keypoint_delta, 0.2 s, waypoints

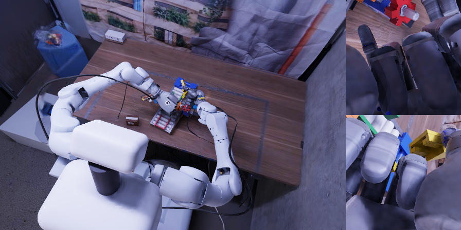R 58 1036 794, -81 15 56, -40 -84 -36, 26, tips -49 -146 239, -47 -183 240, -19 -136 143, 4 -133 146, 21 -137 140. L -4 1100 692, 37 79 50, 86 -8 -51, 24, tips -80 149 215, -79 182 216, -35 142 113, -14 142 110, 7 145 107. Camera 1221, 0 86 51, 100 0 0

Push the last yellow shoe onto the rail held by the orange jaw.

R500500500489478491511523509m500500500 L501460505503492511493495510t500501500i500499500m500500500
